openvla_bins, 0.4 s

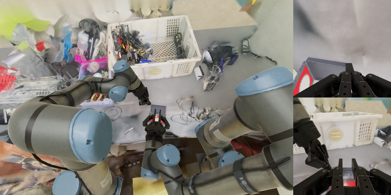R 56 76 865, 14 -75 65, 99 11 -9, 20. L 13 34 997, 43 59 68, 14 -79 59, 0. Camera 952, -2 -42 -91

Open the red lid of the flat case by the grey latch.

128 128 128 128 128 129 1 124 120 112 129 128 128 77
